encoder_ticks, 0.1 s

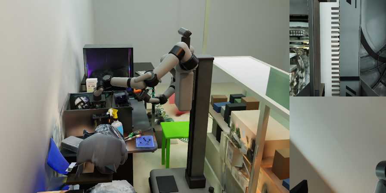R joints 29 47 -43 -131 115 -17 -72, 324 -64 245, 73 1 68, 56 56 -61, 64. L joints -48 13 -39 -65 -17 29 -74, 582 46 148, 2 -37 -93, -100 -8 1, 36. Camera 431 1800 863, -9 -94 -34, -100 10 0
2374,2585,1557,559,3360,1853,1234,64,1507,2196,1599,1306,1859,2380,1208,36

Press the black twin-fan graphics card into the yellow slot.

2376,2588,1557,557,3359,1851,1237,64,1512,2221,1603,1299,1859,2357,1209,0
